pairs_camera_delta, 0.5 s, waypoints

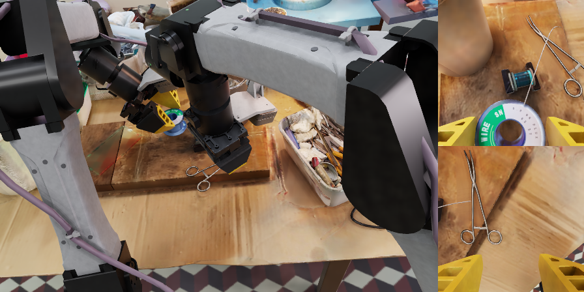R 6 12 569, 14 57 81, 55 64 -55, 43. L -97 -65 685, 73 50 47, -10 76 -65, 52. Camera 573, -12 -64 -76

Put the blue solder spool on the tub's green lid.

R: position x=+0 y=+0 z=+0 rotation rx=+0.0 ry=+0.0 rz=+0.1 grip=+1 | L: position x=-61 y=-23 z=-5 rotation rx=-19.0 ry=-29.8 rz=-11.1 grip=-13
